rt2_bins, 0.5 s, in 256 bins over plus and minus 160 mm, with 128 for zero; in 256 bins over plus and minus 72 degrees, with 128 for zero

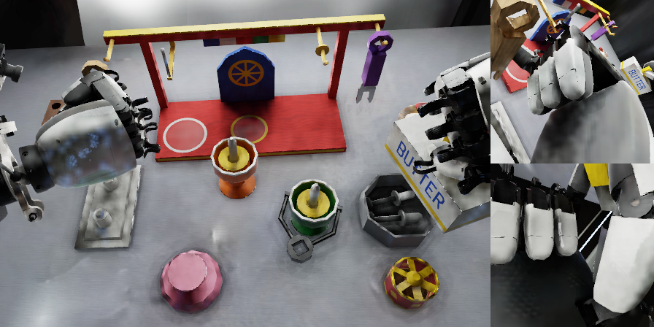R 401 -165 169, 0 0 -100, 34 -94 0, 18, tips 44 95 67, 46 50 72, 27 74 5, 40 74 -9, 51 73 -27. L 535 212 111, 69 0 -73, 4 -100 4, 17, tips 36 -94 68, 35 -50 69, 12 -75 5, 24 -76 -10, 38 -78 -26. Camera 168 25 491, 56 3 -82, -2 -100 -5

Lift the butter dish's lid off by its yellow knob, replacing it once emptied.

0 128 128 128 128 128 128 255 128 128 128 128 128 128 128 128 128 128 128 128 128 128 128 128 129 127 128 128 128 255 128 128 128 128 128 128 128 128 128 128 128 128 128 128 128
